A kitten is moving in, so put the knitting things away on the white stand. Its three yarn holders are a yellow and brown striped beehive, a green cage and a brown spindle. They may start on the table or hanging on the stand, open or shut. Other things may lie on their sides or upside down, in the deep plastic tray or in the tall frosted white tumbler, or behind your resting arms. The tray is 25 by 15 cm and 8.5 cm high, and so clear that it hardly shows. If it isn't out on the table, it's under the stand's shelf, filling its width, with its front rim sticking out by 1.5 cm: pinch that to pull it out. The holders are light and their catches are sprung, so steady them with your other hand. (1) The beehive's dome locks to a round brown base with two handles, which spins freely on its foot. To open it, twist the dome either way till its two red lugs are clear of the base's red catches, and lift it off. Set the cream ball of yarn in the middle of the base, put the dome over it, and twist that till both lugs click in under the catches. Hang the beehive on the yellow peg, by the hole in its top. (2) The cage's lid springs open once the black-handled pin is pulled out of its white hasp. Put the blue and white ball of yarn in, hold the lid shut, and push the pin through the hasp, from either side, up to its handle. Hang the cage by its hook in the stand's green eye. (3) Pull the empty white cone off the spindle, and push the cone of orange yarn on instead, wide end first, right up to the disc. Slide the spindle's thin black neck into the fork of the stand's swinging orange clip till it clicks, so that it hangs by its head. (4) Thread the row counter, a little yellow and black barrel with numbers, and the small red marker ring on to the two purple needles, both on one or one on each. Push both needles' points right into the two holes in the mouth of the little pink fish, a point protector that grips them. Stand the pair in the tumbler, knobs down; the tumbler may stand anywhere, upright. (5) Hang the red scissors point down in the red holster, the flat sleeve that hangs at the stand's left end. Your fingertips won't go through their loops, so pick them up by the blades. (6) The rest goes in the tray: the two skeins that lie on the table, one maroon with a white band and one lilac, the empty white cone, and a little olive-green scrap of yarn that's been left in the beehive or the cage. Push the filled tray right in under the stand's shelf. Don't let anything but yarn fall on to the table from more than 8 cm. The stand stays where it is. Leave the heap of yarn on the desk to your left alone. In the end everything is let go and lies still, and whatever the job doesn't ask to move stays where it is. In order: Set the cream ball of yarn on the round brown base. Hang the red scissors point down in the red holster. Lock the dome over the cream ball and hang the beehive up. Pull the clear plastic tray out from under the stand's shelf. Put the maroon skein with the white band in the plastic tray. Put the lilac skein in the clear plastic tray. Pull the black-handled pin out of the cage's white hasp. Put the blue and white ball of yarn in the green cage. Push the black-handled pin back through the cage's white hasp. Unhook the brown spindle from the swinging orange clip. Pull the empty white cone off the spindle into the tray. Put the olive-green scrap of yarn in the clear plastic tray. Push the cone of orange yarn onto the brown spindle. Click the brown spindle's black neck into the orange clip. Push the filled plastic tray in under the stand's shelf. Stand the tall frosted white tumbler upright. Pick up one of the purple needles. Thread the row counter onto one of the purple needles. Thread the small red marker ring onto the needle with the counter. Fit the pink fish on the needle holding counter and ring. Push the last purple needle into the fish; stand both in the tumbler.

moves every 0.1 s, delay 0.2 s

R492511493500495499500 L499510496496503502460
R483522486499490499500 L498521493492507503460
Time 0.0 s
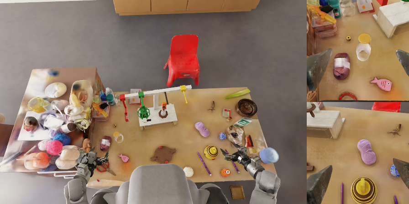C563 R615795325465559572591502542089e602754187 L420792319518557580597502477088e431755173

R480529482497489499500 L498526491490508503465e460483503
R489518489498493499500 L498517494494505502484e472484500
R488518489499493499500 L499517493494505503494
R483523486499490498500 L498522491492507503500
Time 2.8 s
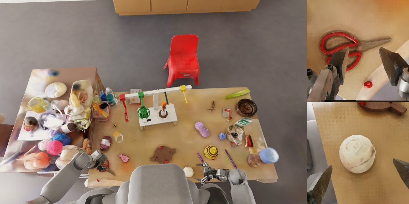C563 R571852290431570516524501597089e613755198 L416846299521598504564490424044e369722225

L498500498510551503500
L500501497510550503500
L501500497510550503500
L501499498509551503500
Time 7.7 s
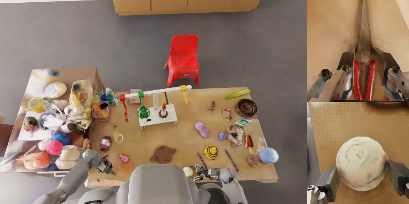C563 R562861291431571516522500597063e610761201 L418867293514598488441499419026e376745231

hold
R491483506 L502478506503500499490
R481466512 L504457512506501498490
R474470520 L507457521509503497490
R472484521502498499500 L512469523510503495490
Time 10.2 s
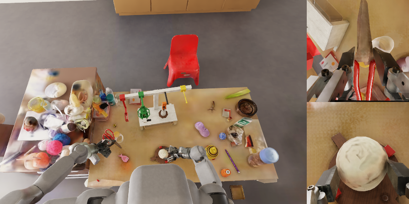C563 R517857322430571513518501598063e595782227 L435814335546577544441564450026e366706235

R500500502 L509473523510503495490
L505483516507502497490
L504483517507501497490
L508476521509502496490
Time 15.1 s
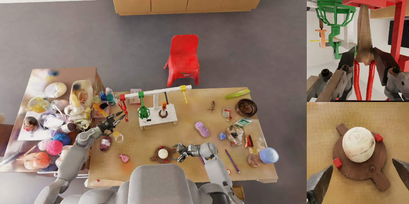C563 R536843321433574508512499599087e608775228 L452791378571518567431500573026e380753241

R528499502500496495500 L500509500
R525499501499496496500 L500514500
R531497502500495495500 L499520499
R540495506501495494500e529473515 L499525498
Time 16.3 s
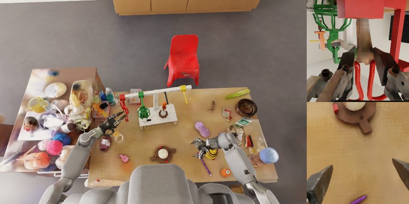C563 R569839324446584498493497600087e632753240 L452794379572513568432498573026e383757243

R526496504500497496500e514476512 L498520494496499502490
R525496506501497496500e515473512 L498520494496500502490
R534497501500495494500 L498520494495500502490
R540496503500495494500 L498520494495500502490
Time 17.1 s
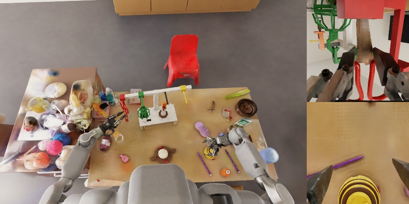C563 R591836326456590493480497598087e640739246 L452794379572513568431498573026e383757243

R525497503500498496500 L498520494496500502490
R521498501500498497500 L498520494496500502490
R520497501500497497500e505485507 L498520494496500502490
R521497502500498496500e505483508 L498520494496500502490
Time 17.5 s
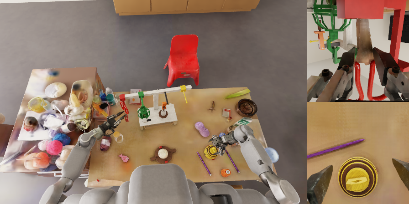C563 R602834327461592492475498597087e642733249 L452794379572513568431498573026e383757243

R518498501500498497500 L498520494496500502490
R514499500499498498500 L498520494496500502490
R512499500 L498520494496500502490
R508498502500499499500e503489504 L498520494496500502490
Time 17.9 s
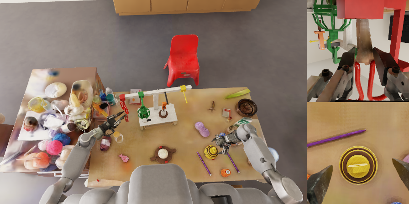C563 R609833327465593490471499596087e643729251 L452794379572513568431498573026e383757243

R507500500e503487504 L498520494496500502490
R510499499500499498500 L498520494496500502490
R509499500 L498520494496500502490
R508499500500499498500 L498520494496500502490
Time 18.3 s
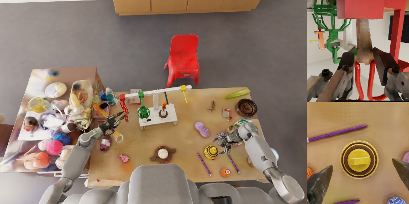C563 R612833328466594490470499595087e644727252 L452794379572513568431498573026e383757243

R507499500 L498520494496500502490
R504499499 L498520494496500502490
R503499499 L498520494496500502490
R502500499 L498520494496500502490
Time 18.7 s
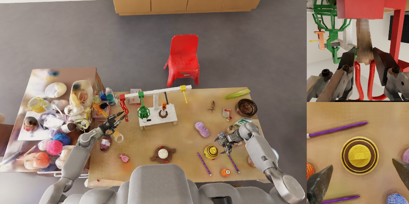C563 R613833328467594490469499595087e644727252 L452794379572513568431498573026e383757243

R502500499 L498520494496500502490
R502500499 L498520494496500502490
R502500499 L498520494496500502490
R502500499 L498520494496500502490
R502500499 L498520494496500502490
L498520494496500502490
L498520494496500502490
L498520494496500502490
L498520494496500502490
L500500500500500500490
hold
L500502499
L500502499
L500502498501508500490
L501501497503516500490
L499501500504518500490
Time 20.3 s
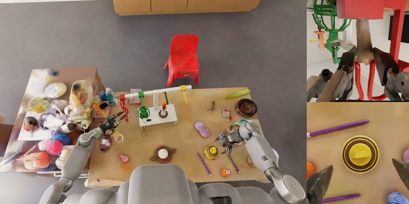C563 R614833328468594490469500595087e644726252 L453794378575513564435498576026e383758246

L498500502504517500490
L497503503503512501490
L497506504502507501490
L497507502501503500490
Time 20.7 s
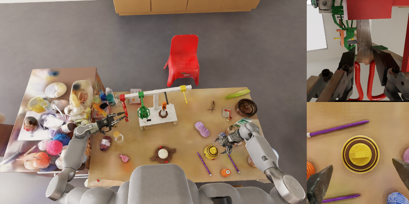C563 R614833328468594490469500595087e644726252 L453794377589510544456493590026e387760256

L498507502
L499506500
L499506500
L500506500
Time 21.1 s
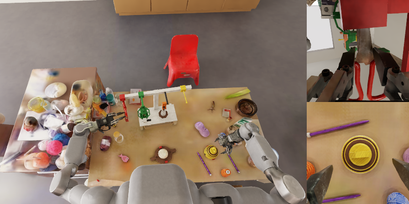C563 R614833328468594490469500595087e644726252 L453797378590510542459492591026e389761261

L500507500
L499504500
hold
hold
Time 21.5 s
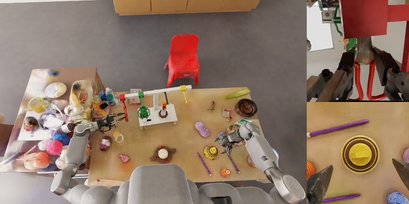C563 R614833328468594490469500595087e644726252 L453800378590510542459492591026e389762261

hold
hold
R496512499500501500473 L500499501500500500540
R492524497500502500473 L500499501500500500540
R486531494500503501480 L500499500500500500540
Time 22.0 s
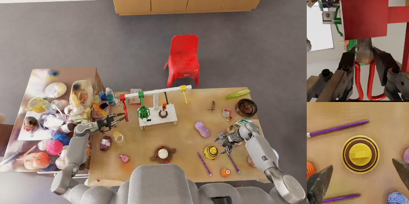C563 R614834328469594490470500595081e643728252 L453799378590510542459492591029e390762261

R486531493499503501493 L500500499500500500531
R491518495 L499500499500500500517
R495506499 L499500499500500500509
R499499503 L497499498
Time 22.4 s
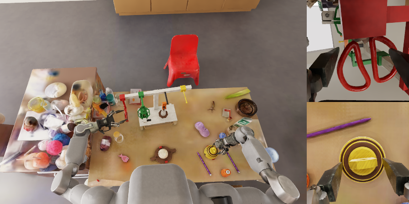C563 R610845326468594490473501596061e642733252 L453799378590510542459492591077e389762261

R498499503 L496498498
R498499503e502495503 L489494495500497500500
R498499502e502494503 L484490492500495500500
L488493492499496500500
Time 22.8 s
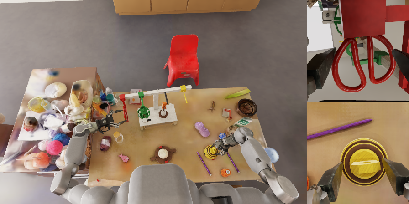C563 R609845326467594490473501596061e642733252 L450798377589509544457492590079e388761259

R499499502 L494492495500493500500
R498499503 L495491496500490500500
R498499502 L496491492500491500500
R498500501 L500494494500495499500
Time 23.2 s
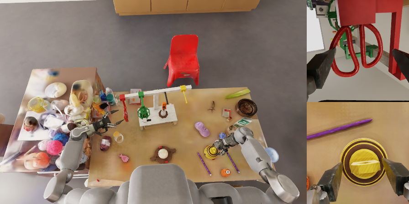C563 R610845326468594490473501596061e642732253 L445795376583510554446492584079e384758251

R498500501 L501496495500496499500
R498500501 L498496497500495500500
R498500501 L498495496499495500500
R498500501 L498495497499495500500
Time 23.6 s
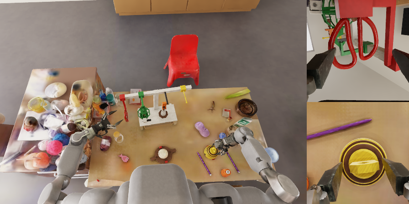C563 R610845326468594490473501596061e642732253 L443793375578510562438492578079e381754243

R498500501 L499495496500495500500
L499495496500495500500
Re501495502 L500497497
Re501495502 L501499498
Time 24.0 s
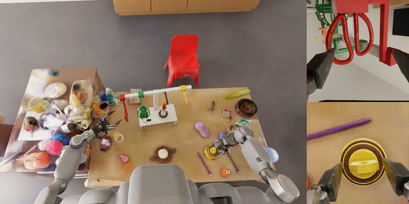C563 R610845326468594490473501596061e642732253 L442791374573510568433492574079e379752240

R502499500
R502499501
R502499500
R502499500
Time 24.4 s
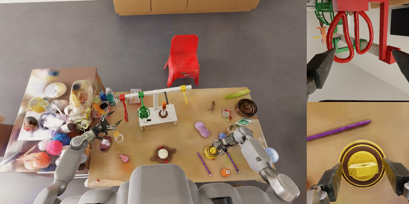C563 R610845326467594491473500596061e642731254 L442791374573510568433492574079e379751239

R502499500
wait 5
R500500500500500500460
R500500500500500500460
R500500500500500500460
R500500500500500500465
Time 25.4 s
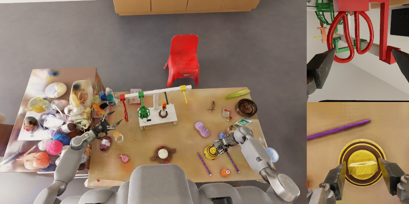C563 R610845326467594491473500596036e642731254 L442791374573510568433492574079e379751239

R500500500500500500465
R500500500500500500465
hold
hold
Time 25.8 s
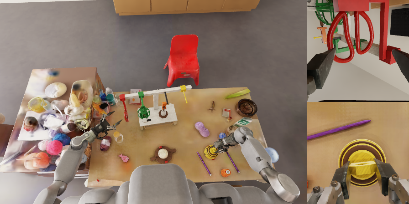C563 R610845326467594491473500596036e643730254 L442791374573510568433492574079e378750238

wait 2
R493487499500498500490 L500500487496499500465
R486473499500497500490 L499500475492499499465
R485469501501497500490 L501500471492500499474
R478477501501495500490 L501501472492499500491
R470484498501493500490 L501501472492499500500
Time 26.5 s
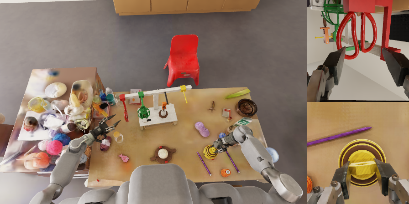C563 R605837326467594490471500596036e644728254 L441791367572515568432499573046e374742234

R462485499501492501490 L502500471492499499500
R474490500500495501490 L503501481495500499500
R473491501501495501490 L504501491488498490500
R469489499501494500490 L501500498480494480500
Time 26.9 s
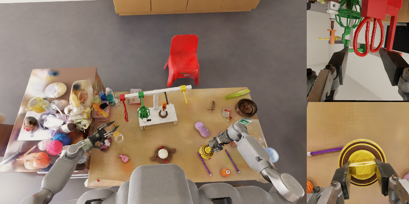C563 R595831325468594487462500593036e643727254 L440791357571522567430507571045e370730230

R461486498501492501490 L501500499477493478500
R474491500500495501490 L501500500486496487500
R473491500500495501490 L501500499487497487500
R469489499501494501490e496504514 L500500500480494480500
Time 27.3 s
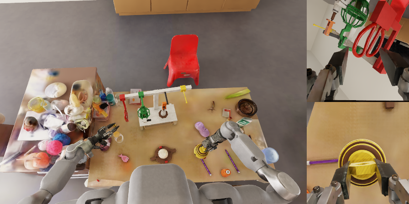C563 R584827324470594484455501589036e642731257 L441791356571522567431544558045e370728229

R460486499501492502490e495504517 L499500501477493478500
R476490500500495500490 L500501500486496486500
R474490501501495500490 L500500500486496486500
R470489499501493500490 L499501500479493480500
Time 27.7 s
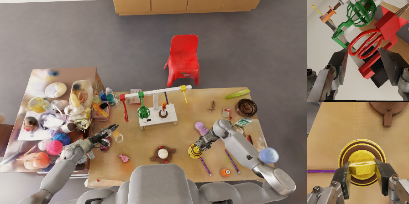C563 R573823324471594482448501585036e640734262 L442790356572522566443574536045e370728229

R460486498501492502490e491508521 L499501500477492479500
R473491500501495501490e496498518 L501501499486496487500
R475491501501495500490 L501500500487496486500e502505498
R469490499500494500490 L499501501480493480500
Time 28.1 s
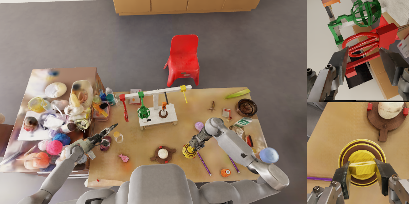C563 R562819323473594480441500581036e637738268 L442790355572523566464593508045e370728229

R460488498500492501490 L499502500477493478500
R473492499501494501490e493498521 L500501500486496487500
R473496500501494501490e492496522 L500501500486496487500
R472498499500493499490 L500501500479494480500
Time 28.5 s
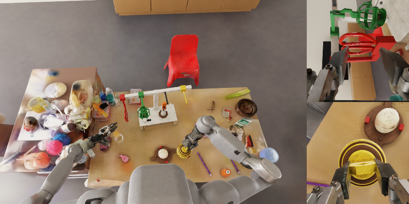C563 R550816322474594477435500576036e633741276 L442789356572522566490597479045e370728229

R461498498500492501490 L501501499477494478500
R473499499500495501490 L500501499486497487500
R475502499500495500490e488498521 L508513493492499497500
R470506499500494500490e483500526 L515524487490498500500
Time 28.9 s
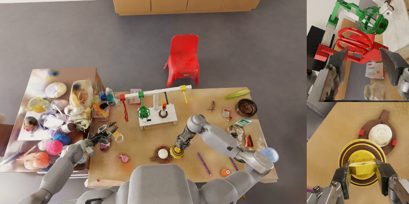C563 R539816321476594475428500570036e628743285 L442789356572522566517586453045e369727230

R463507498501493500490 L522527481488498499500e499497500
R475505499501495500490 L516517487492499499500
R477507498500495501490 L515518487493500499500
R475513500500495500490e482496523 L517523486490498499500
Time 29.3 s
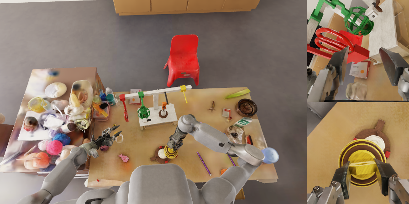C563 R527818321478594474423500564036e621744294 L448797351571530564519579442045e369727230

R468516497500494500490e477495528 L522527483488498499500
R481511500500495499490 L517517487493500499500
R492519500 L515516488493499499500
R499530502e496498505 L517522486490498499500
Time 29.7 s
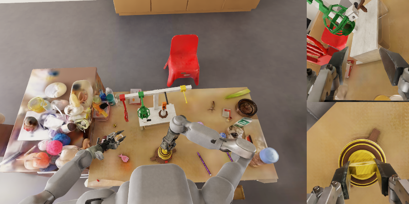C563 R518823320480594472419500558036e615744301 L454806345570538561521571432045e370729229

R500537498e496498505 L523525483489499498500
R502524499 L515516489493499499500
R500509500 L515516490493499499500
R498502500 L518522486490498499500
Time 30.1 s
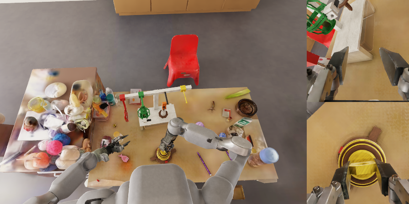C563 R518835320481594472419501558036e613744303 L460815340569545557523561424045e372734228

R498501500e500488508 L522525483488498498500
Re500485510 L515516489492499499500
R502500503 L515516490493499499500
R501499502 L518522487490498499500
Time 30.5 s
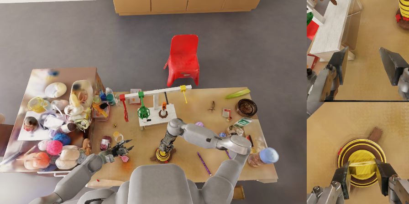C563 R517835320480594472418500558036e612743304 L467823334568552552526549417045e374739228

L522525483489498498500
Re501489506 L515515489493499499500
Re500488507 L514517489492499499500e510517496
R502500503 L517523487490498499500e513522497
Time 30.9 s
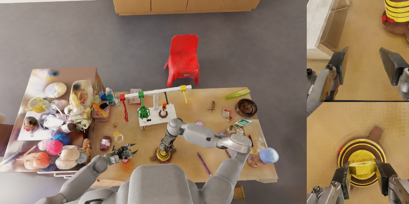C563 R517835320480594471419500558036e612740306 L473832328567558546528538412045e377746227

L520526484489498499500
L513518489492499499500
L513517490493499499500
Re500490505 L515524487490498500500
